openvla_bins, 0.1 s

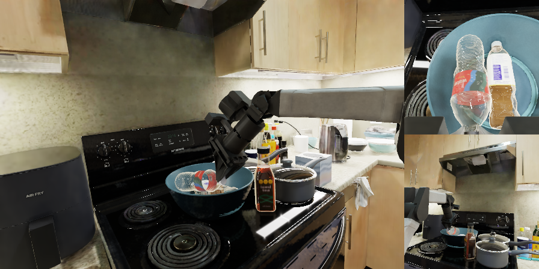R 56 125 560, -49 68 54, 74 0 67, 18. Camera 368, -7 -99 -15

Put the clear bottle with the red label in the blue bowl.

128 130 128 126 129 129 0
